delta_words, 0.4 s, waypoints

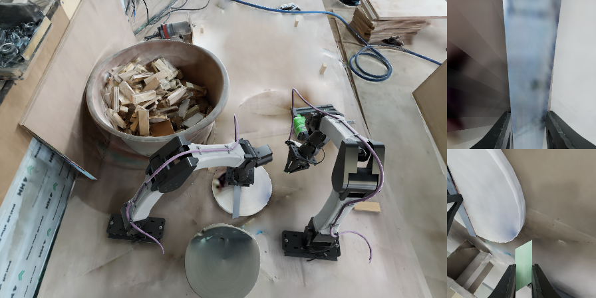R 264 836 379, -45 83 -33, 88 47 -3, 12. L 77 907 350, -2 100 -2, 100 1 -9, 26. Camera 937, 2 87 49, 100 -2 0

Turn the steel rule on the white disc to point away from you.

R right 0 tipaway 0 close 12 L up 4 tipaway 1 cw 1 close 26
